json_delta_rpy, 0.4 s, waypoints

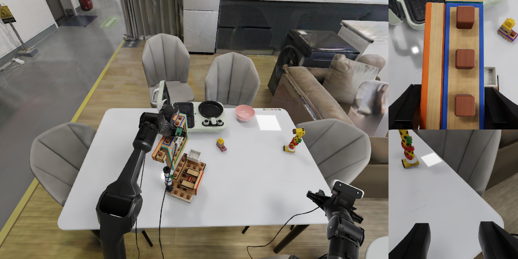R 202 -431 227, 66 -49 -57, -58 -81 2, 43. L 478 141 277, 54 -23 -81, -38 -92 0, 47. Camera -74 79 875, 69 -4 -73, -3 -100 2

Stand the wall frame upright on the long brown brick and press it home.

{"right": {"position": {"x": -0.2, "y": -0.3, "z": 0.4}, "rotation": {"roll": 0.3, "pitch": 0.4, "yaw": 0.6}, "grip": 0.52}, "left": {"position": {"x": -6.2, "y": -7.8, "z": -10.0}, "rotation": {"roll": 1.3, "pitch": 2.3, "yaw": -0.6}, "grip": 0.40}}
